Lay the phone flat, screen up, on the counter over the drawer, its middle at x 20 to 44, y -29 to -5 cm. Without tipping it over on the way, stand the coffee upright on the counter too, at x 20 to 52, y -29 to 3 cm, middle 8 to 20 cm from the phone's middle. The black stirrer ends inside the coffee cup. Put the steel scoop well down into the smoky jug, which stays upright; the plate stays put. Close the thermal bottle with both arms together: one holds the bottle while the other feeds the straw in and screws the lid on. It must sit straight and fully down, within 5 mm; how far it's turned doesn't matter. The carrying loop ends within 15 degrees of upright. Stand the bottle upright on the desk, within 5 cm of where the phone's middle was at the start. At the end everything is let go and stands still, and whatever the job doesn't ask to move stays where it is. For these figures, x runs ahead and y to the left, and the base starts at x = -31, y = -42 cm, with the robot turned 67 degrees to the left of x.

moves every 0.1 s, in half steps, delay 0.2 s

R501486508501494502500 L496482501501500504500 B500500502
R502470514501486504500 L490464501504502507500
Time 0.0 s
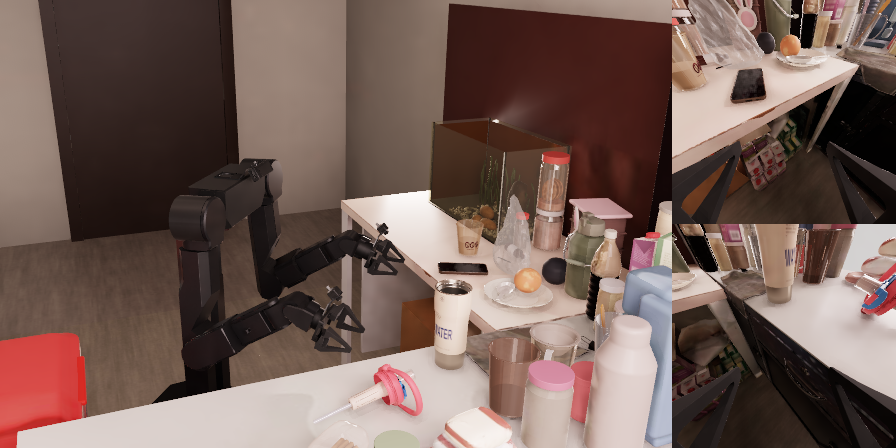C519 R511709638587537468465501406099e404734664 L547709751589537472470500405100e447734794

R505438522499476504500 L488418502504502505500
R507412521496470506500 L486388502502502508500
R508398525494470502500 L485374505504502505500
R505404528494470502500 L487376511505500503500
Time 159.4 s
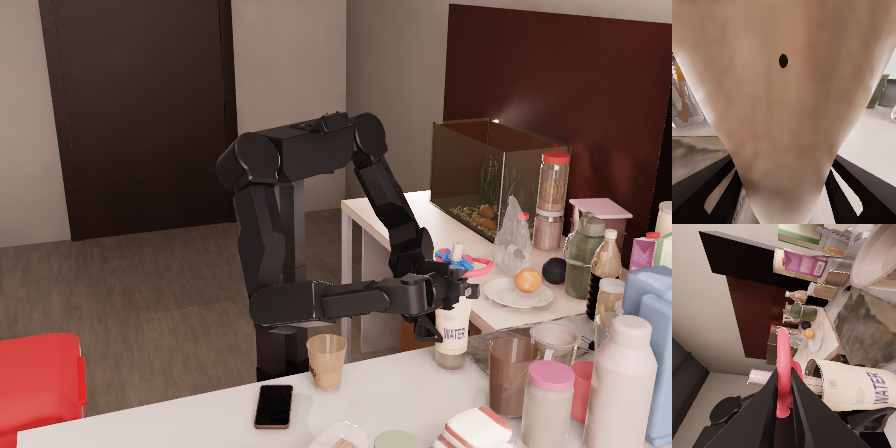C519 R568647602573503569511598484013e460663592 L568694616546501411411500454076e561679730

R504482502
R503484500
R503486500
R500492500
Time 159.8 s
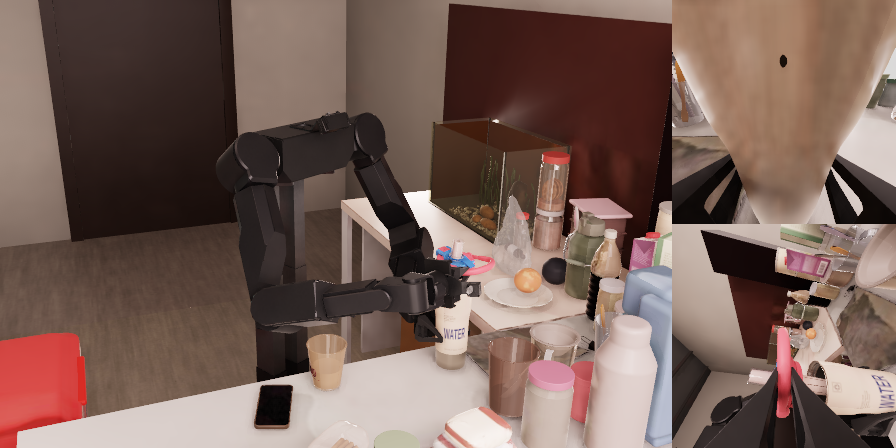C519 R569646603572502569512598485013e461663593 L568694616546501411411500454076e561679730

R500494500
hold
hold
R500496503489500497490
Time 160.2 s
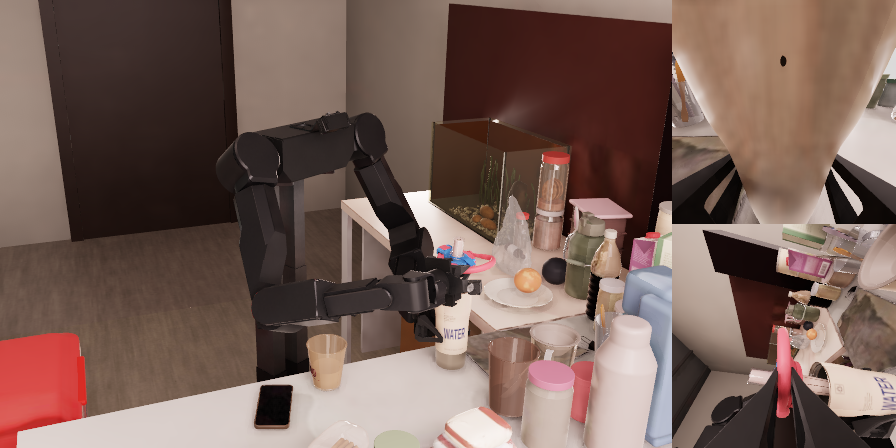C519 R569645603572502569512598485013e462663592 L568694616546501411411500454076e561679730

R498496507473500495490
R497498506479500498490
R494496505493498498490
R494504497
R494506497
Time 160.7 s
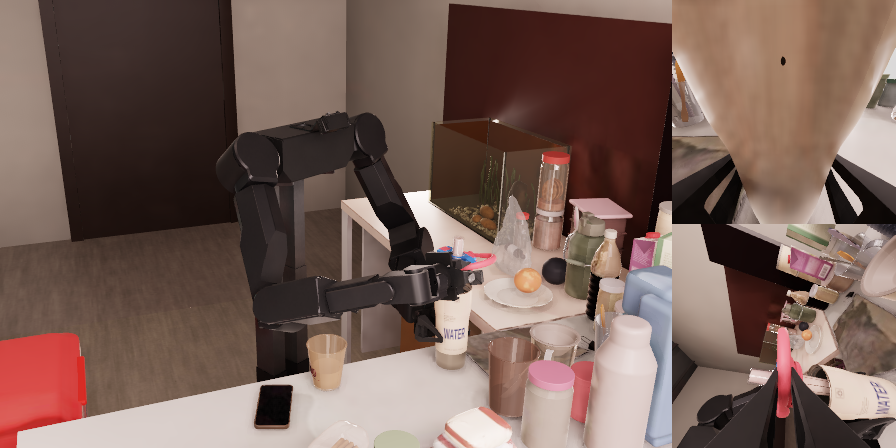C519 R570644604572506569516596475013e462662592 L568694616546501411411500454076e561679730

R494506497
R494506497
R494506497
R496504498
hold
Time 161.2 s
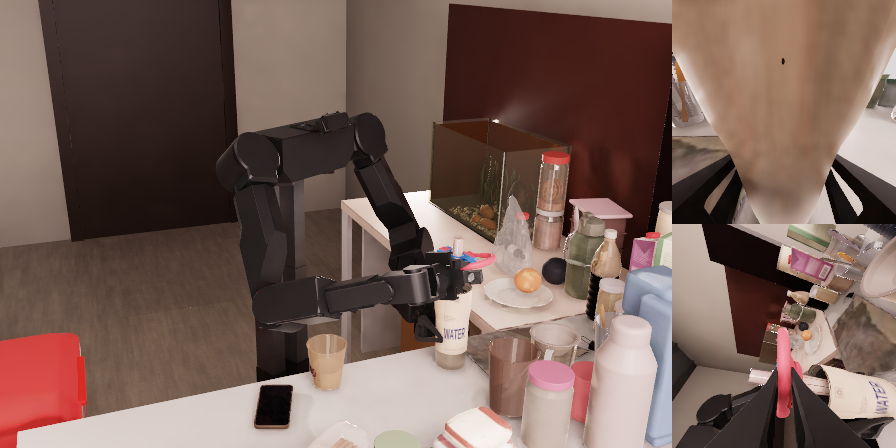C519 R569644604572506569516595475013e462662592 L568694616546501411411500454076e561679730

R499504501
R500504500
hold
R499514501
R499526501499500501490
R499530499
R500536497
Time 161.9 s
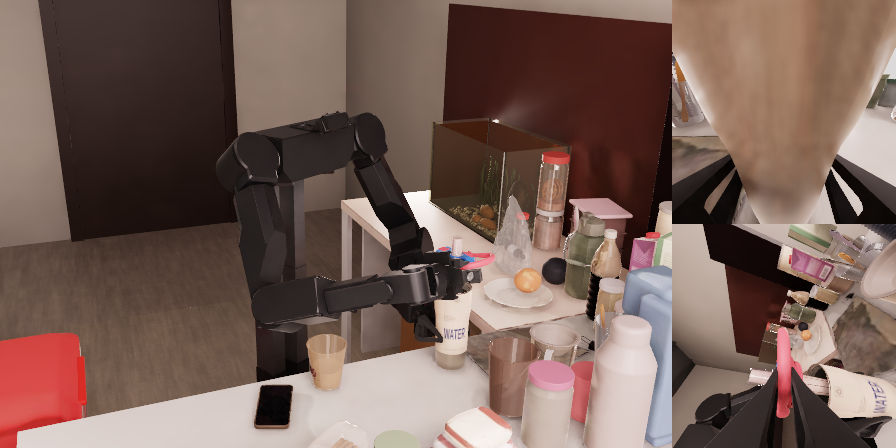C519 R569644604572506569517595474013e462662591 L568694616547501411411500454076e561679730

R500534494
R502530493
R502528496
R503528494
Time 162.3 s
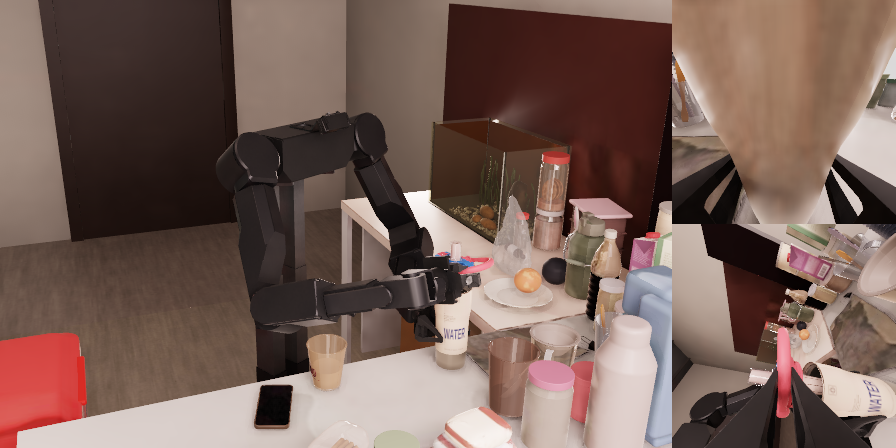C519 R569647604572506570518595473013e461663592 L568694616547501411411500454076e561679730

R503528497
R503528497
R501524499
R501524499
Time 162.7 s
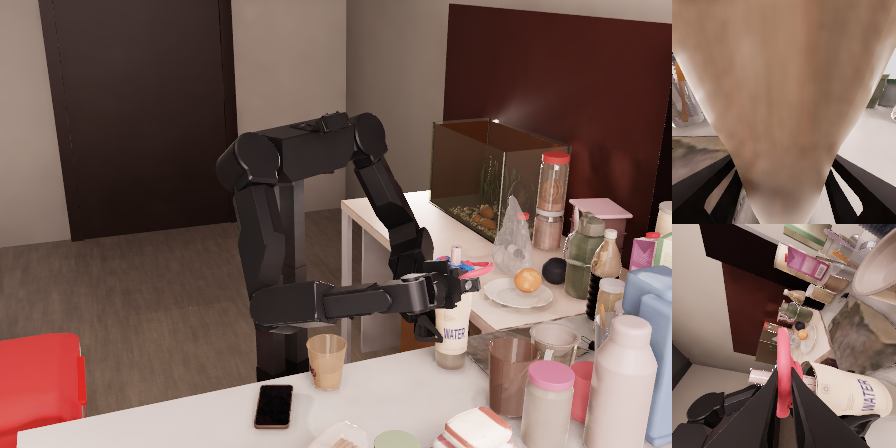C519 R569649604572507569518594472013e461663592 L568694616547501411411500453076e561679730

R504518499
R504516499e500496497
R503514497e499496496
R502512496
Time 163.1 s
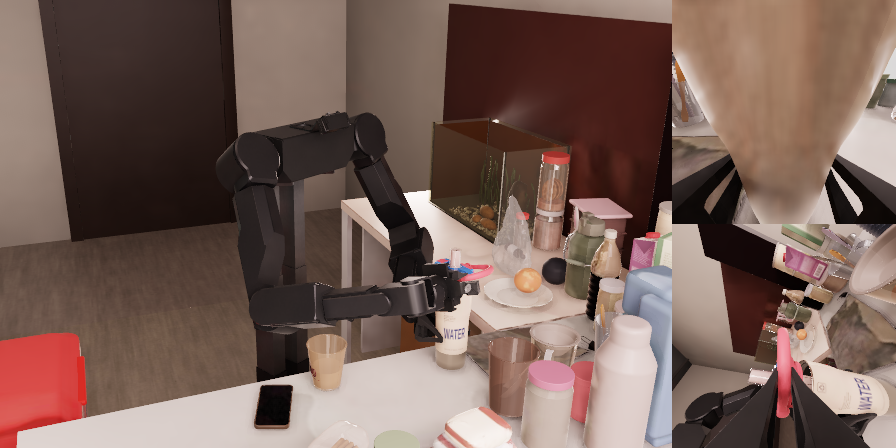C519 R569651604572507569517595472013e460664593 L568694616547501411411500453076e561679730

R502508490
R500508492
R500504494
R500500494
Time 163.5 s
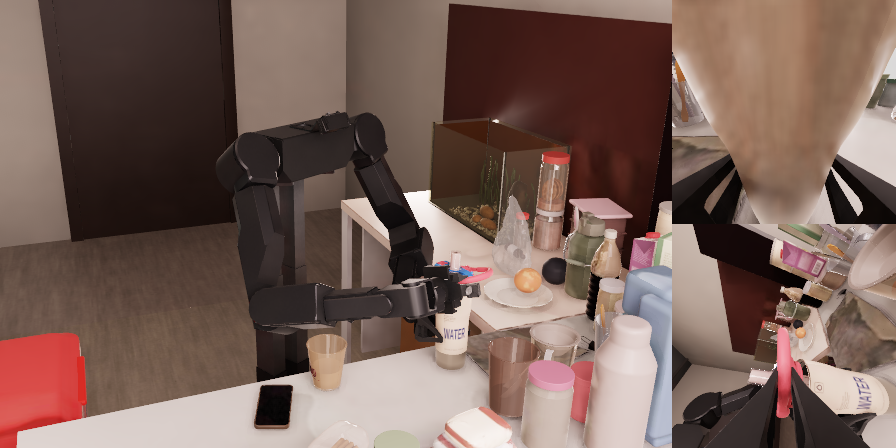C519 R569653605571508570516595473013e460664593 L568694616547501411411500453076e561679730

R502500496
hold
hold
hold
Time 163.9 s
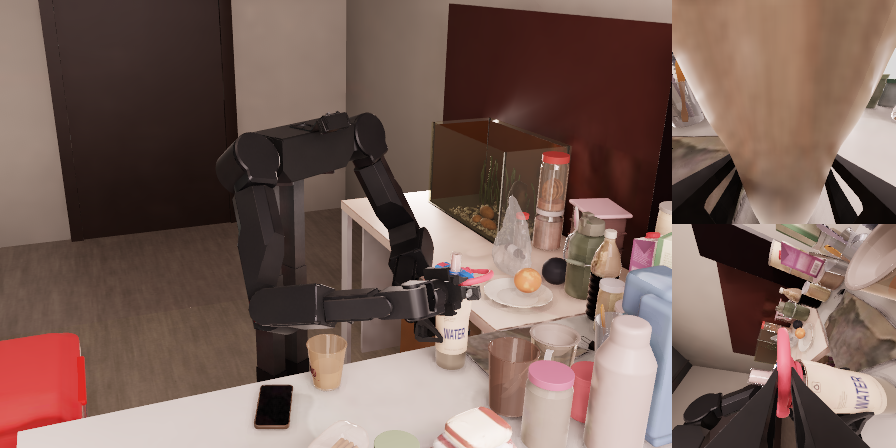C519 R569653604572508569515595473013e460664593 L568694616547501411411500453076e561679730

R500500500
R500504500
R501508499
R501508499
R501510501
R501512501
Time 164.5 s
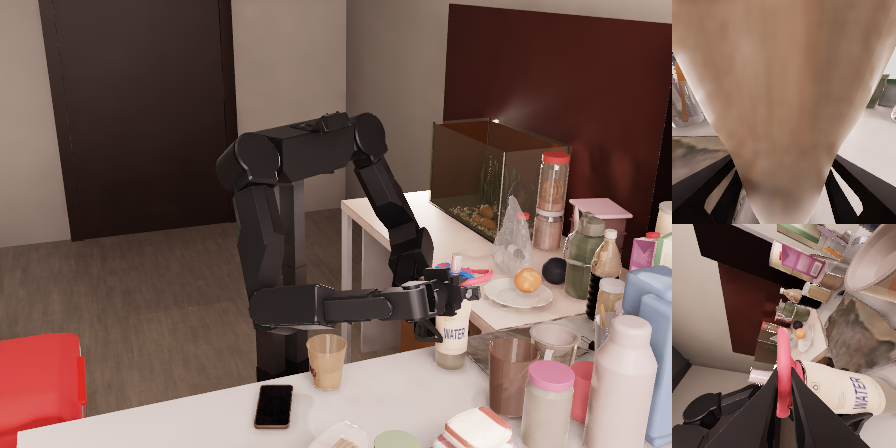C519 R569653604572507569516595473013e460664593 L568694616547501411411500453076e561679730

R501516501
R503518503
R501520504
R500520506
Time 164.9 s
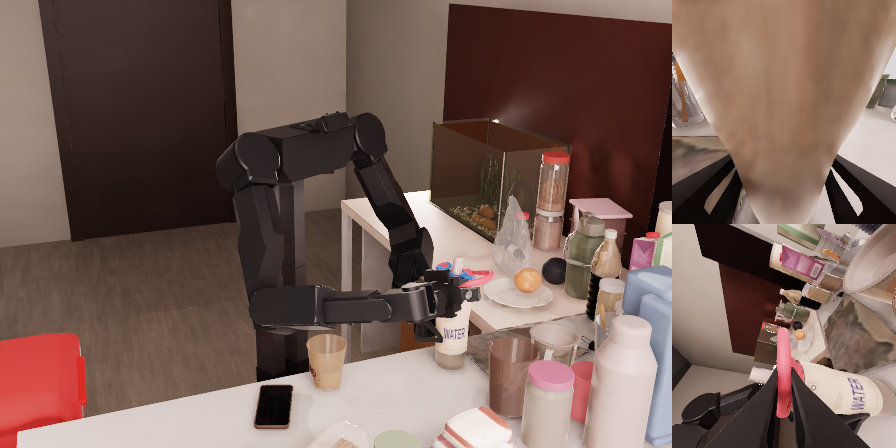C519 R569654603572507569517595473013e460664593 L568694616546501411411500454076e561679730

R500524506
R500524506
R500526506
R500528506
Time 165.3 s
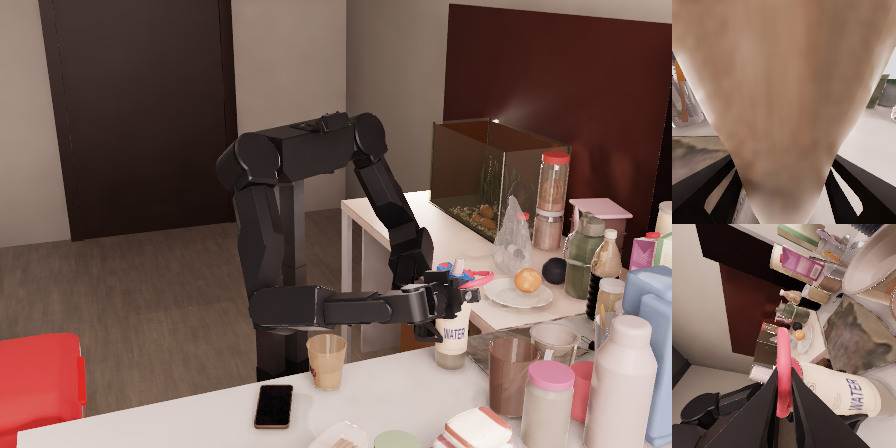C519 R569654603573506569518594472013e460664593 L568695616546501411411500454076e561679730

R500500500500500500490
hold
hold
R501500504
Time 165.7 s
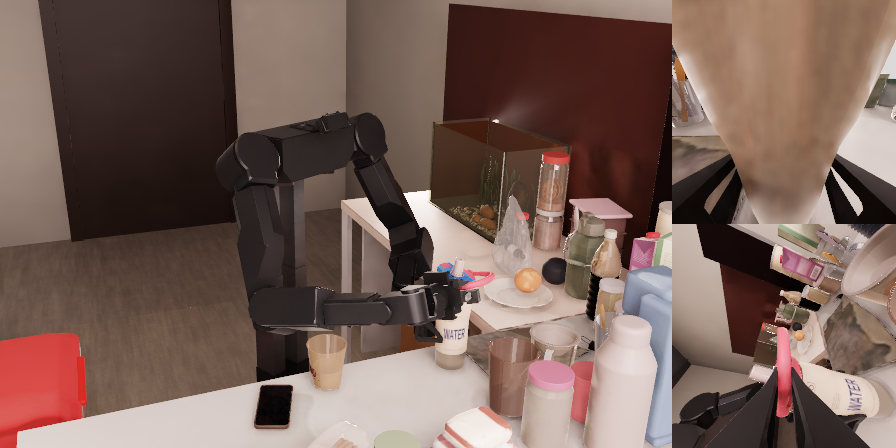C519 R569655602573506568518594472013e460664593 L568695616546501411411500454076e561679730

R501502504
R500494503
R500488503
R500474503497500497490
R500462508495498494490
R499454514489496491490
R499448514485498487490
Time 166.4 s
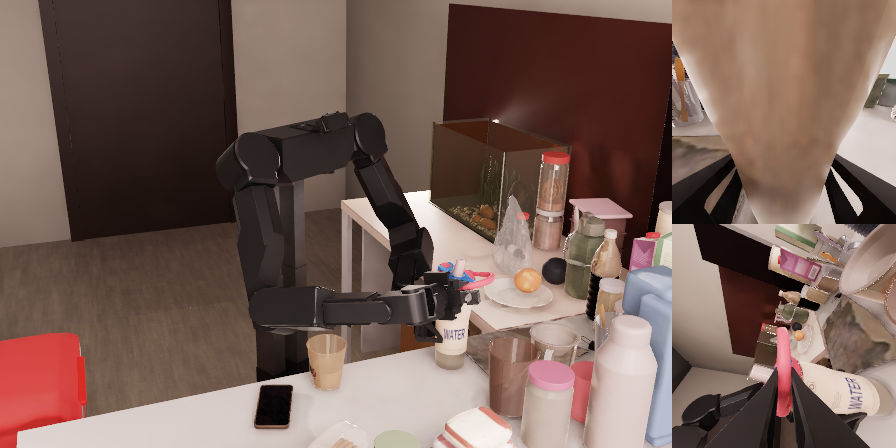C519 R569654602573507568517595473013e460664593 L568695616546501411411500454076e561679730

R500444511482498487490
R497444511482498487490
R498446510481498485490
R498448513481498485490
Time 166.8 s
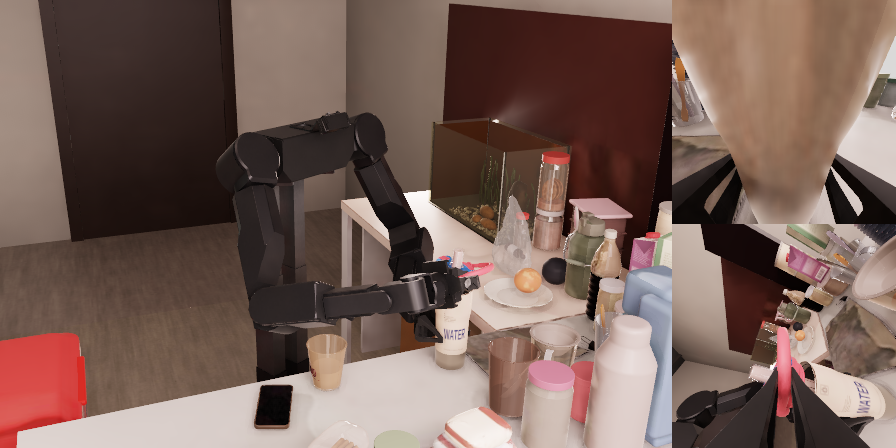C519 R569649604572508569521592467013e460663592 L568695616547501412411500453076e561679730

R500460511489498491490
R498474507493498495490
R500484506494498497490
R500484503494498497490
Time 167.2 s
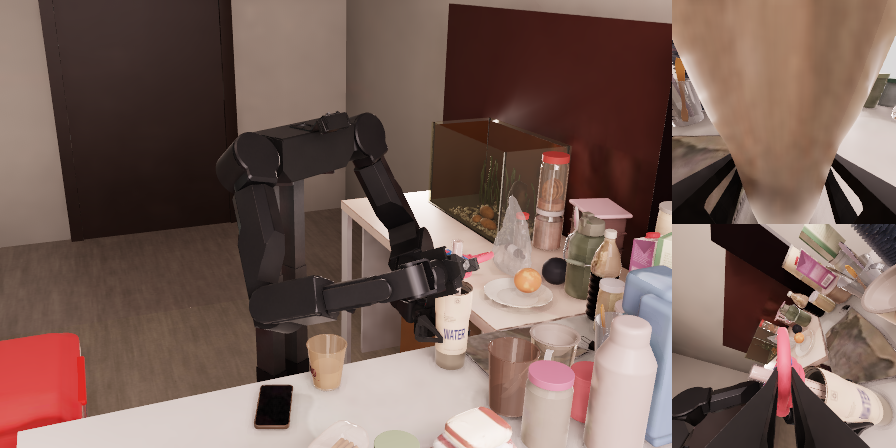C519 R569643605573509568527588460013e461661591 L568695616547501412411500453076e561679730

R500484503
R500484503
R498488504
R500494506
R500496503
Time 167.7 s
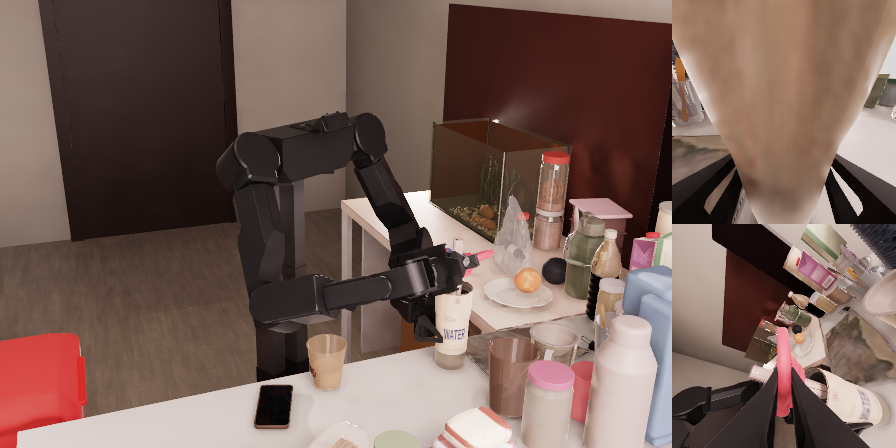C519 R569642605572509568528587459013e461661590 L568695616547501412411500453076e561679730

hold
hold
hold
hold
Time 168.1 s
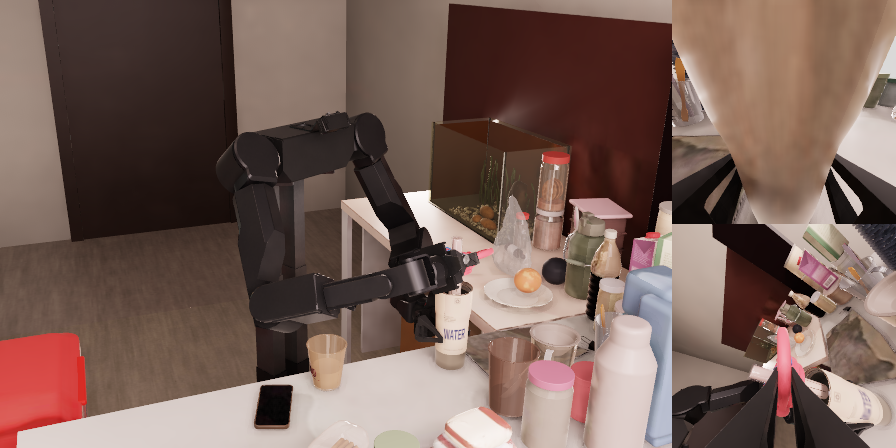C519 R569641606572509569528587459013e461660590 L568695616547501412411500453076e561679730

hold
R503510497501500501490
R504522496504500504490
R505532493507500507490
R506538492510500507490
R506536495508500506490
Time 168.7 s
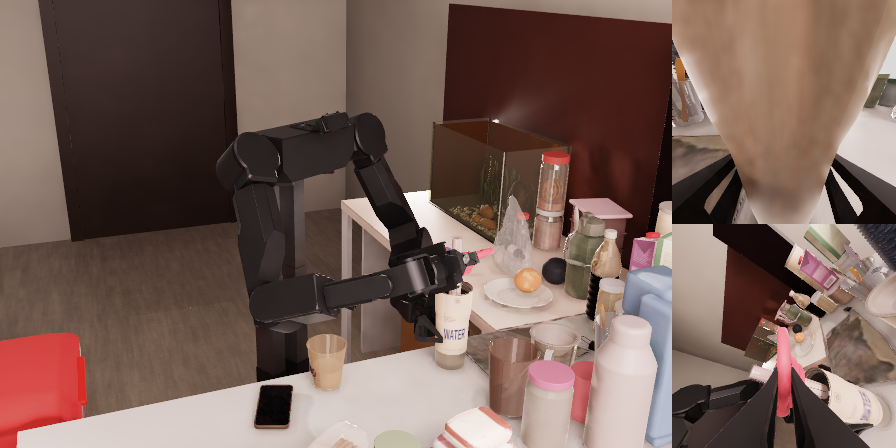C519 R569642606572509569528586459013e461660590 L568695616547501412411500453076e561679730

R503536497508502506490
R503532500507502505490
R501532501506500503490
R501538501505500506490
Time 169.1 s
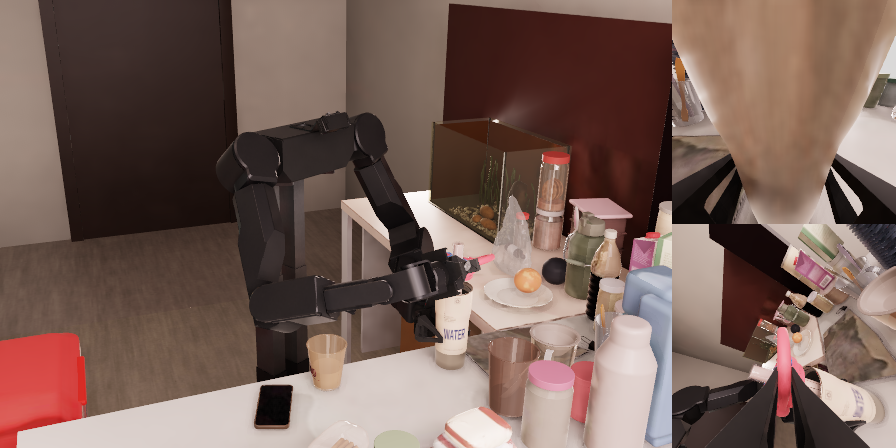C519 R569644604572510568527587459013e461660590 L568695616547501412411500453076e561679730

R503538503507500507490
R503534506507500505490
R504530504507500505490
R503526506507500505490
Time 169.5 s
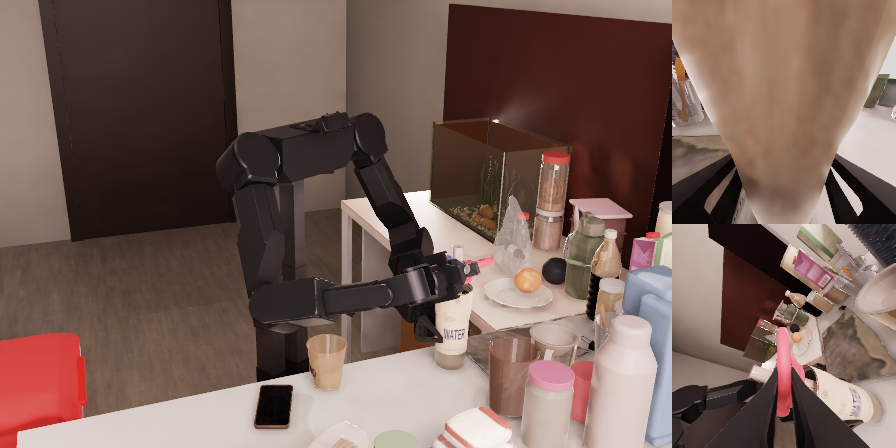C519 R569646604572509569528587459013e461661590 L568695616547501412411500453076e561679730

R504522504507500505490
R504522507507500505490
R504522507506500503490
R503518506
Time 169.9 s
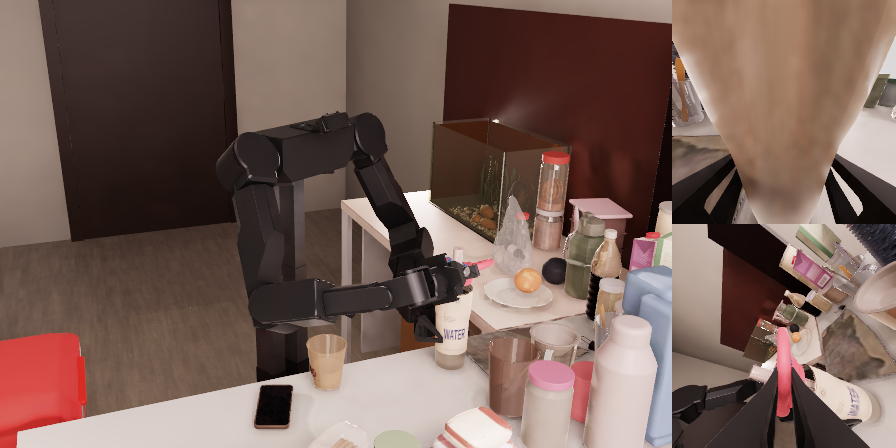C519 R569647604572509568527587459013e460661590 L568695616547501412411500453076e561679730

R501508501
hold
hold
hold
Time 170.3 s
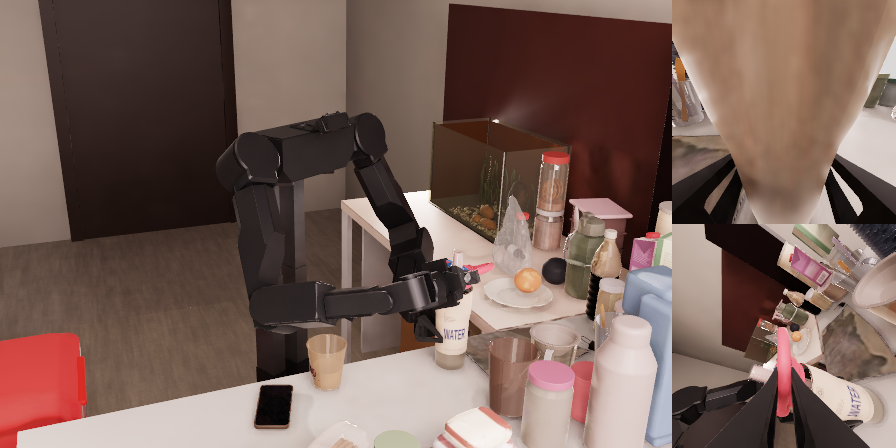C519 R569649604572509569526588461013e461662592 L568695616547501412411500453076e561679730

R499500501
R496502504496500498490
R496504504
R494504503
R496500501
R496500501
hold
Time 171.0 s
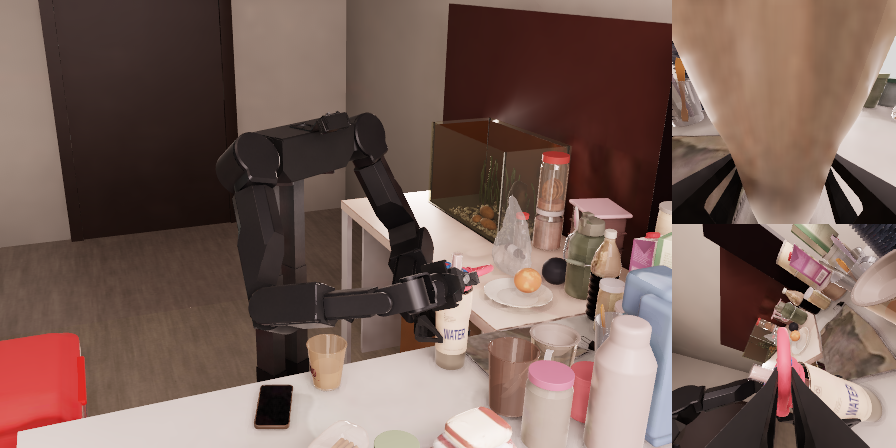C519 R569651605572509569526588460013e460663592 L568695616547501412411500453076e561679730

hold
hold
hold
hold
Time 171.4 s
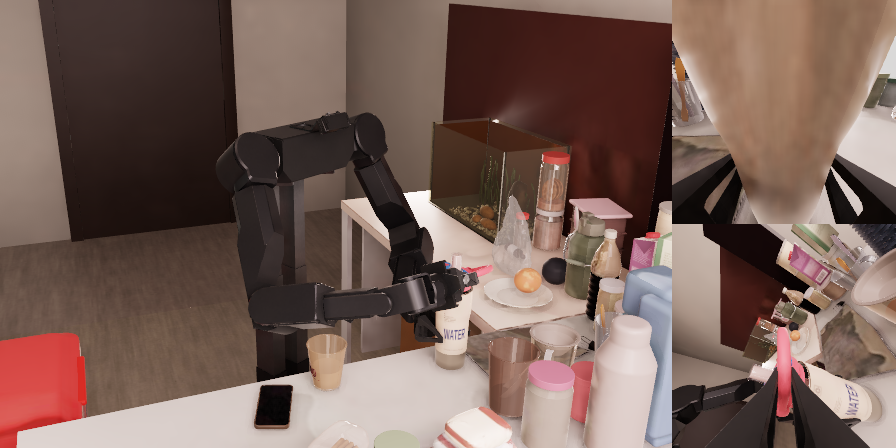C519 R569651605572509569526588460013e460663592 L568695616547501412411500453076e561679730

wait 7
R499502499
R500504497
R500506497
R502508496
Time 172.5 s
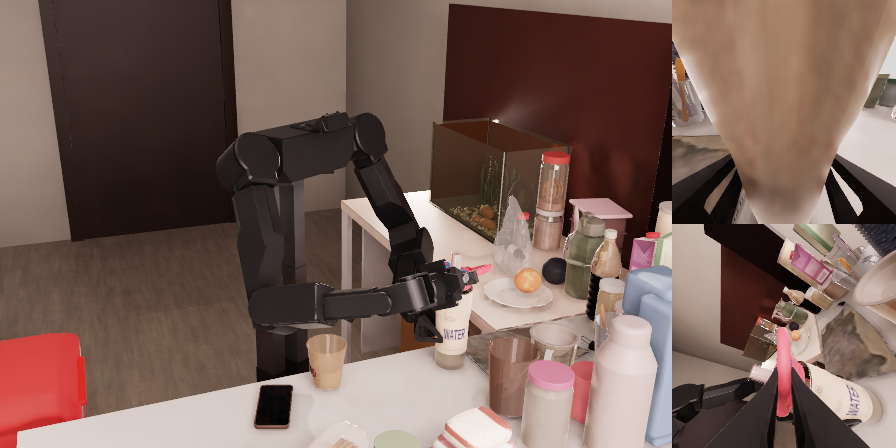C519 R569651605572509569527587460013e460663592 L568695616547501412411500453076e561679730

R500512494
R502514493
R502516493
R502520493
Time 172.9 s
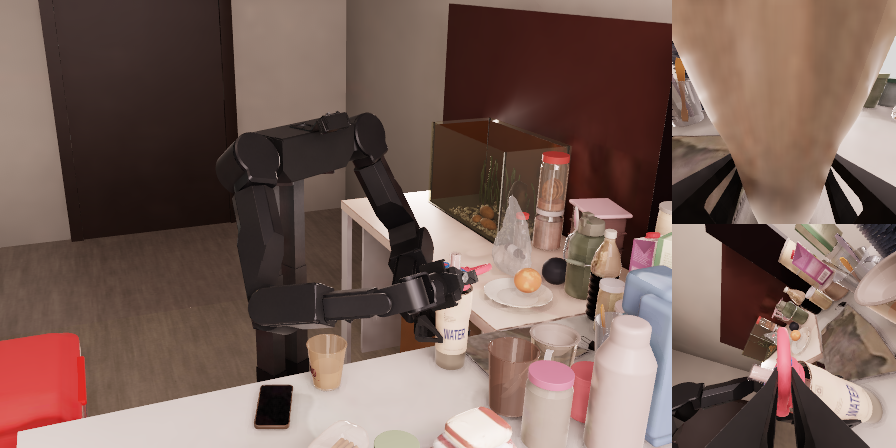C519 R568651606572509569529587459013e460663592 L568695616547501412411500453076e561679730

R502524490504502504490
R502526490504502504490
R503528489504504507490
R502524493503502506490
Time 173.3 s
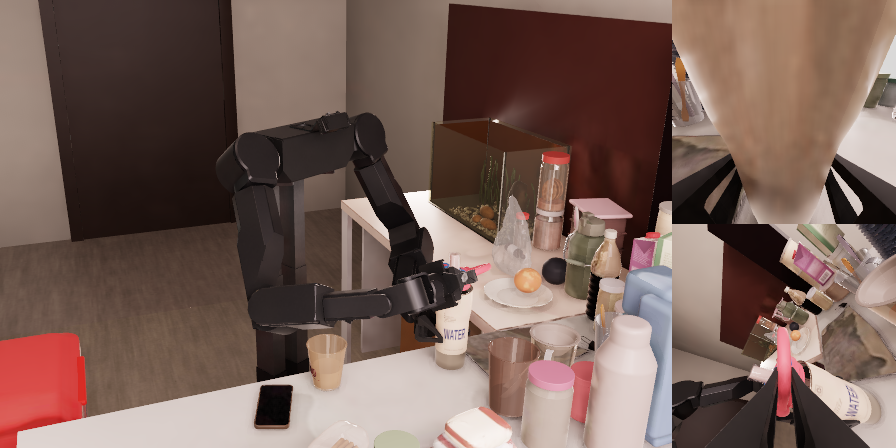C519 R568651605572508569530586459013e460663592 L568695616547501412412500453076e561679730

R503516494
R503518494
R503518494
R503518494504502504490
R503518494504502504490
R503516494503502506490
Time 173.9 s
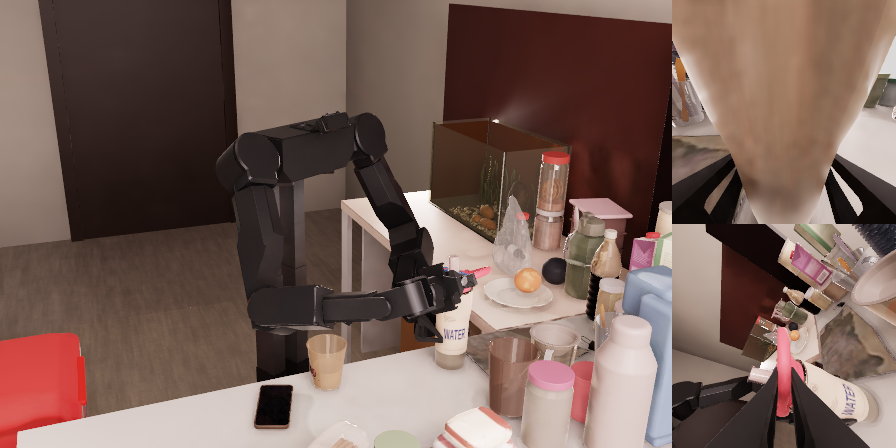C519 R568652605572508569529587459013e460664592 L568695616547501412412500453076e561679730

R502514496
R502514496
R502514496
R502514496
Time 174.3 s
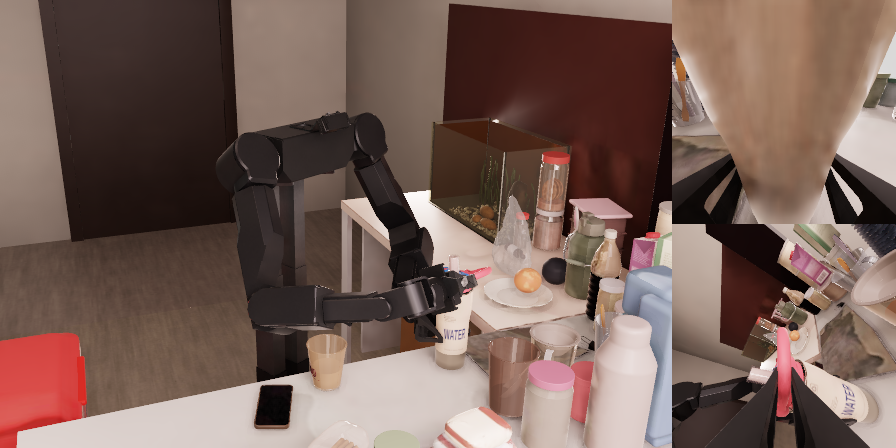C519 R568653605572508569529587460013e460664593 L568695616547501412412500453076e561679730

R500508500
R500500503500502503490
R498498504501500501490
R495490507504498502490
R498486504506500503490
R497482506506498500490
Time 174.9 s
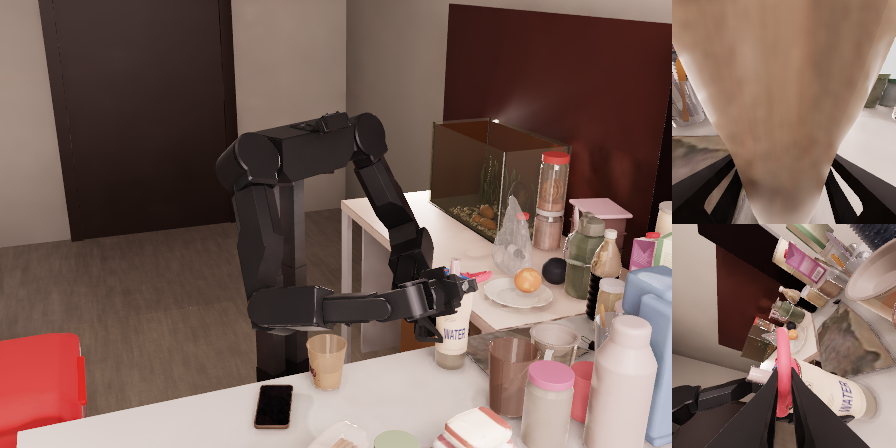C519 R569655605572511568524588460013e460664593 L568695616547501412412500453076e561679730

R495480507506498497490
R495482507
R494482508
R493480510
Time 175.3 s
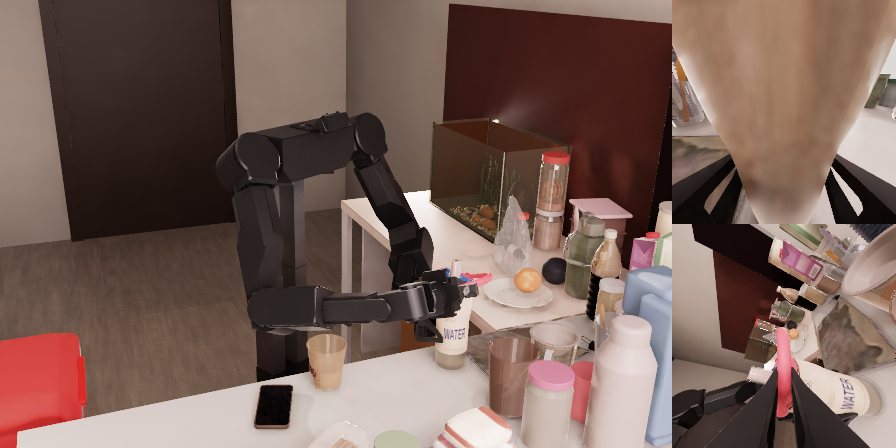C519 R569656605572511568521591464013e460664593 L568695616547501412412500453076e561679730

R494476508
R495476510500498494490
R497476508
R495474510500496494490
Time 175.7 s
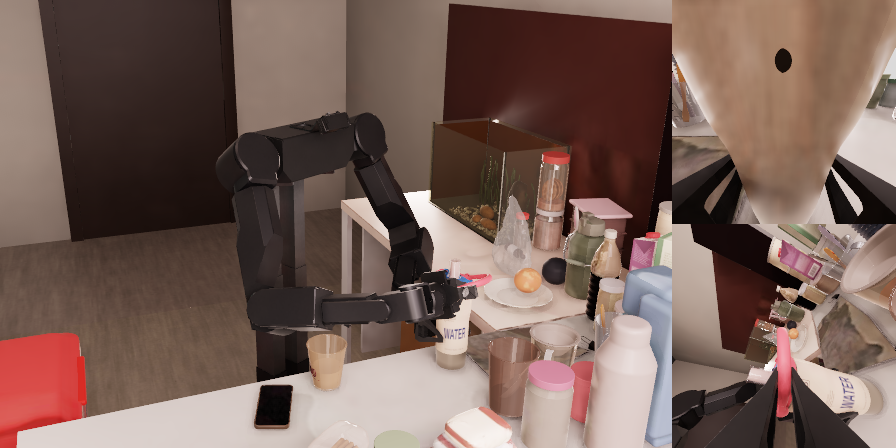C519 R569657605573511568520591464013e459664593 L568694616547501412412500453076e561679730

R497480506
R499486501
R500490500
R500492500
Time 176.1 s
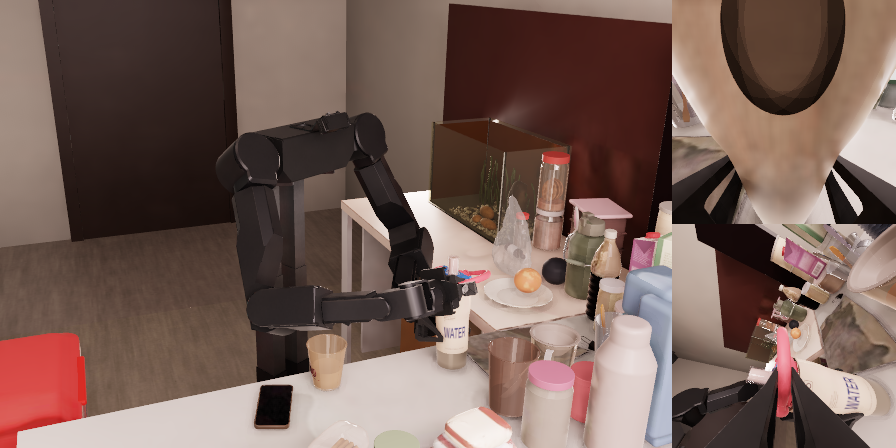C519 R568655606572509569522591465013e459664593 L568694616547500412412500453076e561679730

R500494500
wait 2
R500502500
R501504499
R502508496
R502510493
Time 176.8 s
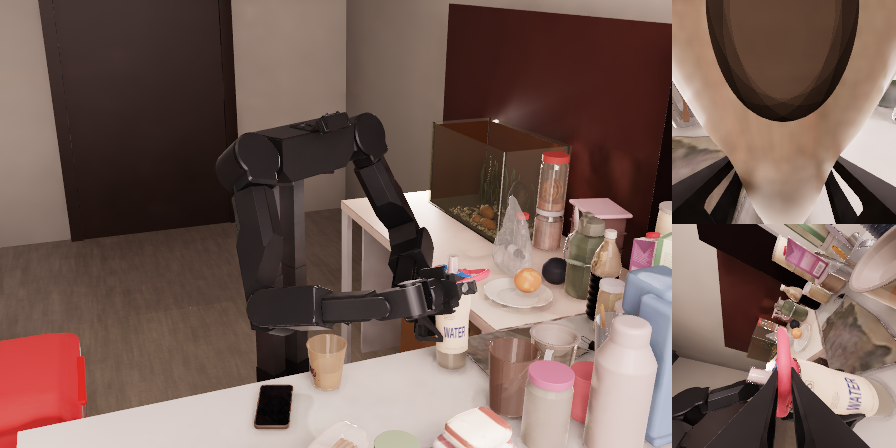C519 R568654606572509569522591465013e459664593 L568694616547500412412500453076e561679730

R503516489504502504490
R505518485505502506490
R508520482505504506490
R511520482505504506490
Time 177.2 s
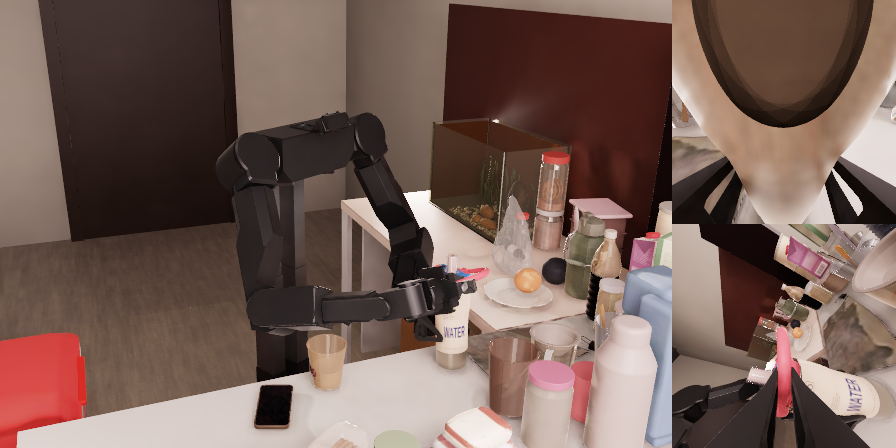C519 R568654606571508570523591466013e459664593 L568694616546500411411500454076e561679730

R509518486505504506490
R509516486504502504490
R508512488
R508514488503504506490
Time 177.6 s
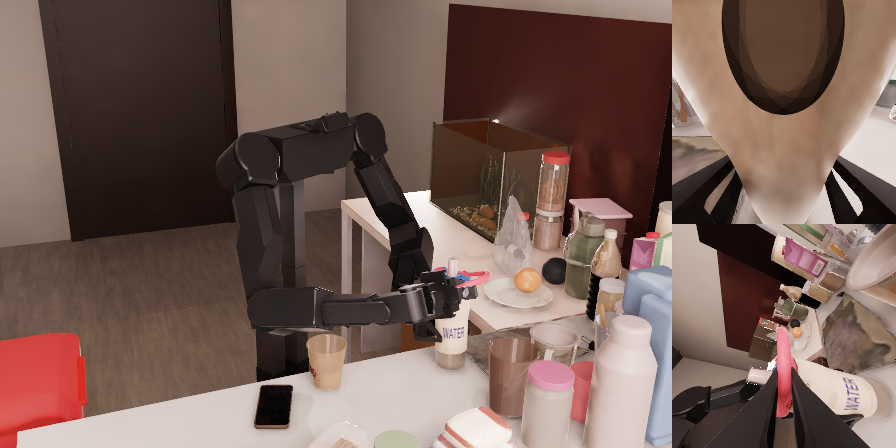C519 R568656605571508570522592467013e459665593 L568694616546501411411500454076e561679730

R506512489501504504490
R506512489
R506512489
R505510490
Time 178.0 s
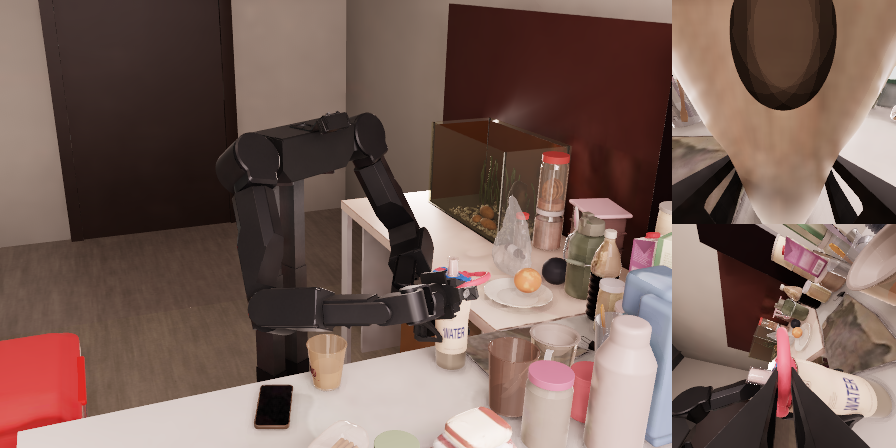C519 R568656605571508570522592468013e460665593 L568694616546501411411500454076e561679730

R502506493
hold
hold
R497504500499506501490 L500498500500502500490
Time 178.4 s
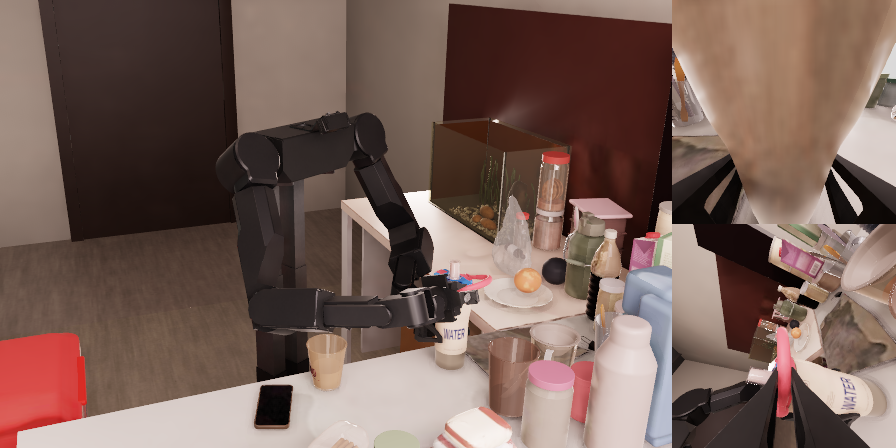C519 R569657604571508570520593469013e460665594 L568695616546501411411500454076e561679730

R494508503499512501490
R486502508499518501490
R476500509499524501490
R468496510496526501490
R466496513496524501490
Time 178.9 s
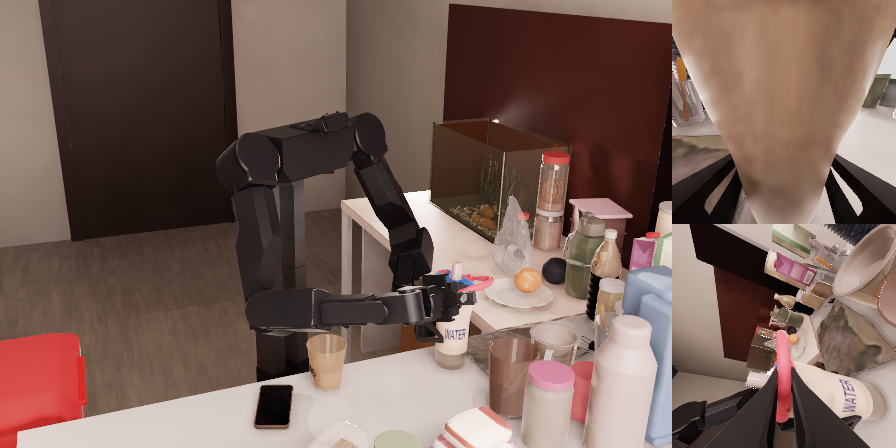C519 R569658604579509561515593467013e457666595 L568695616547501412412500453076e561679730

R467496514494524500490
R467496517496524498490
R468496519499522499490
R472496520499518499490
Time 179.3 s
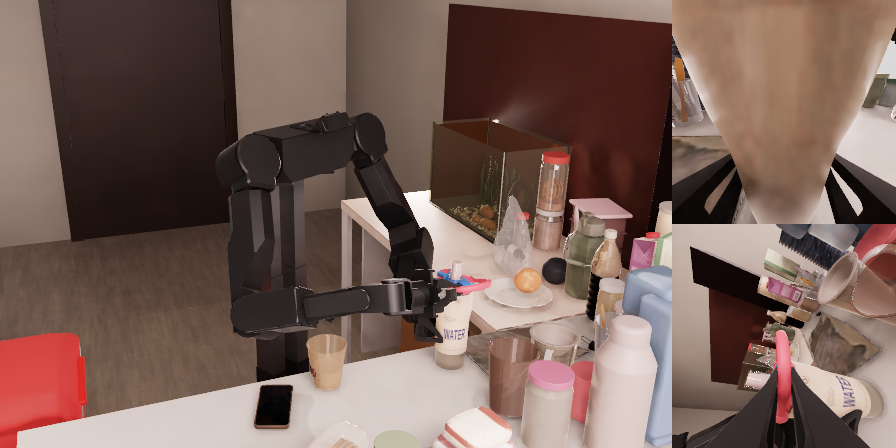C519 R566658603590511543506593463013e449671598 L568695616546501411411500454076e561679730

R477494519497514500490
R477494519499514499490
R475496520499516499490
R476496522499514499490
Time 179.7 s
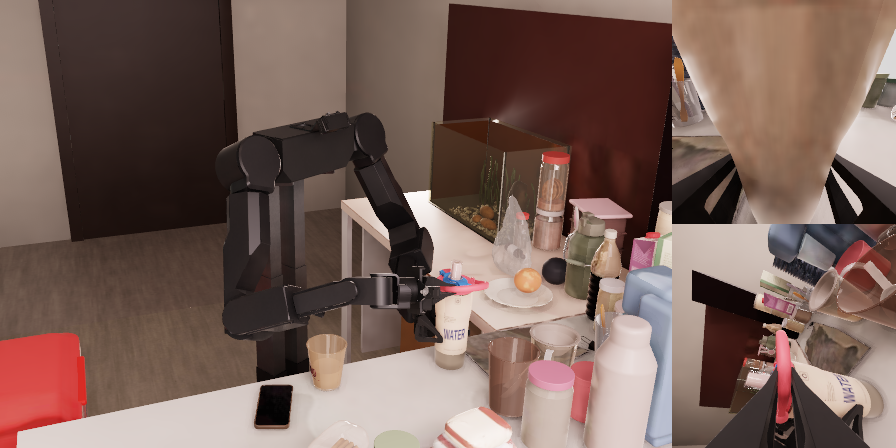C519 R563658603595512528500593463013e444674602 L568695616546501411411500454076e561679730

R485496519
R489498515
R492498515
R492498515
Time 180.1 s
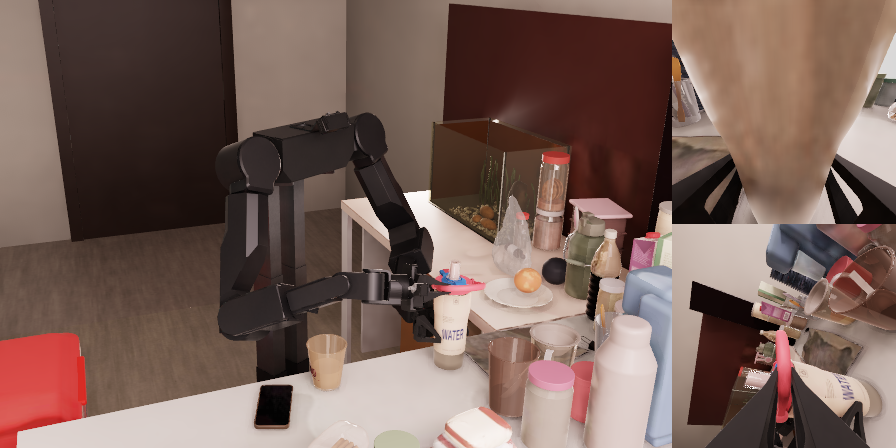C519 R560658604598512519496592462013e441676605 L567695616545501411411500455076e561679730

R492498515
R494498514
R495498513
R497498508
R497498508
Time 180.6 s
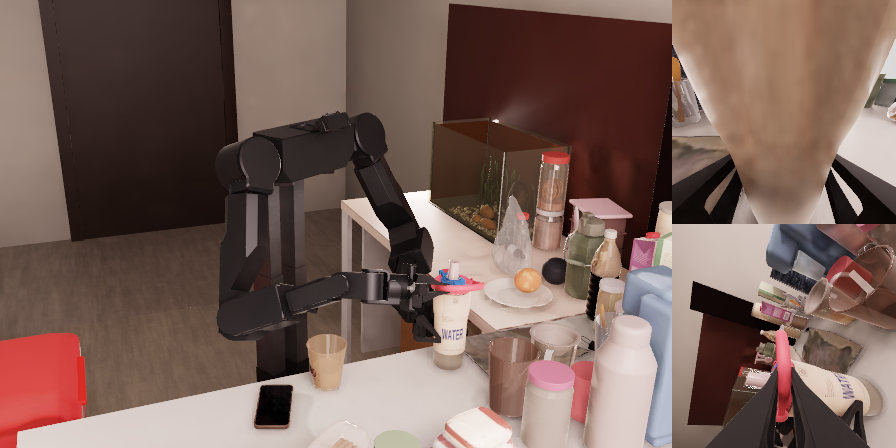C519 R560658604598512518496592462013e440676605 L567695616545501411411500455076e561679730

R500498506
R498498504
hold
hold
